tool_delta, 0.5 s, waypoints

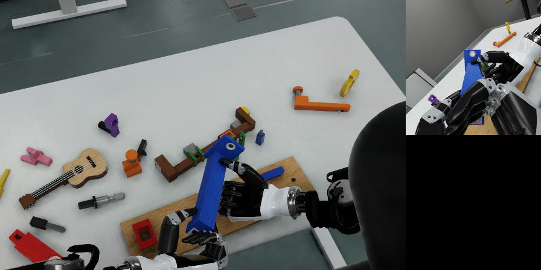R 26 727 444, -59 -31 74, -54 84 -8, 25, tips -46 123 179, -52 172 196, -52 124 145, -72 130 134, -91 136 124. L 1 693 318, 22 24 95, 78 53 -32, 31, tips 51 110 186, 55 177 196, 55 125 144, 76 130 135, 96 133 126. Camera 858, 0 82 58, 100 0 0

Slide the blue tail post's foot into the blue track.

R500500500500500500475t500500500i500501500 L500500500500500500525t500495500i499510499
